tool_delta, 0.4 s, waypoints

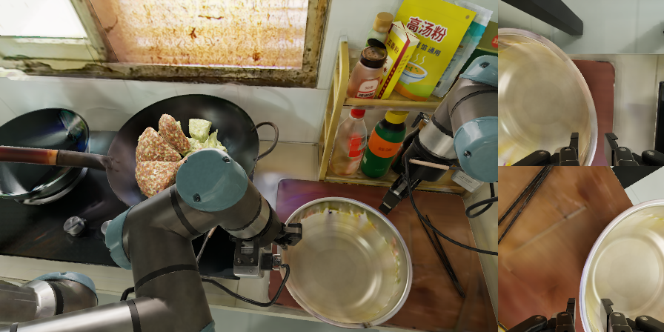R 267 594 308, -22 96 -15, -72 -27 -65, 29. L 21 591 224, 28 96 9, -96 27 11, 30. Camera 762, -5 82 58, 100 6 0

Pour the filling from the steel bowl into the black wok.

R500500478500500500501 L500500478500500500499
